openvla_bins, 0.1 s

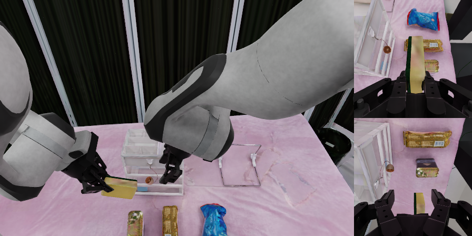R -38 151 780, -42 68 61, 5 69 -73, 62. L -202 191 785, 53 60 60, 7 68 -73, 19. Camera 940, -1 -73 -68

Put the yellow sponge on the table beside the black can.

130 127 126 128 128 128 186 124 133 130 128 131 126 0
